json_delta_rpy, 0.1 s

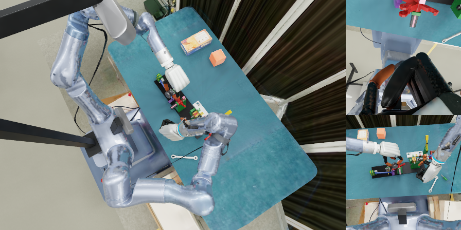R 292 -106 295, 60 8 -80, -80 -6 -60, 36, tips -38 91 118, -59 122 141, -43 77 79, -57 76 66, -73 78 56. L 333 39 279, -58 -12 -81, 23 -97 -2, 32, tips 14 93 121, 35 126 142, 30 83 80, 44 81 69, 59 84 56. Camera 197 -224 1051, 12 20 -97, 87 -50 0

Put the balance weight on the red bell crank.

{"right": {"position": {"x": -0.6, "y": 6.7, "z": 0.2}, "rotation": {"roll": -1.5, "pitch": -2.1, "yaw": 2.9}, "grip": 0.43}, "left": {"grip": 0.00}}
